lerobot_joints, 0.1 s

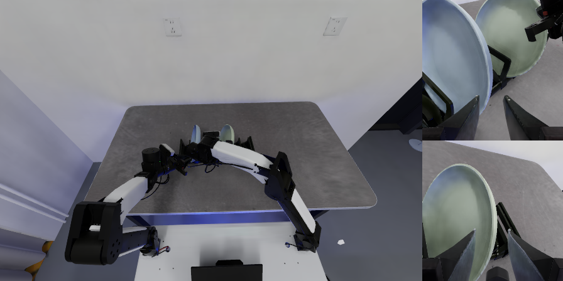R joints 58 131 120 -82 65 67, 376 -24 187, 74 -51 -43, -36 -85 39, 29. L joints -4 73 30 13 39 15, 326 165 146, 61 -68 -41, -71 -69 10, 25. Camera -114 59 799, 64 -1 -77, -3 -100 -2
{"right_j1.pos": 57.6, "right_j2.pos": 130.6, "right_j3.pos": 120.2, "right_j4.pos": -82.0, "right_j5.pos": 65.0, "right_j6.pos": 67.1, "right_grip.pos": 35, "left_j1.pos": -4.2, "left_j2.pos": 73.0, "left_j3.pos": 30.0, "left_j4.pos": 13.0, "left_j5.pos": 39.2, "left_j6.pos": 15.0, "left_grip.pos": 30}

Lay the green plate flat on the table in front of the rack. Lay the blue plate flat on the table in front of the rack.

{"right_j1.pos": 56.7, "right_j2.pos": 128.3, "right_j3.pos": 119.9, "right_j4.pos": -81.3, "right_j5.pos": 58.8, "right_j6.pos": 64.9, "right_grip.pos": 37, "left_j1.pos": -4.2, "left_j2.pos": 73.0, "left_j3.pos": 30.0, "left_j4.pos": 13.0, "left_j5.pos": 39.2, "left_j6.pos": 15.0, "left_grip.pos": 32}
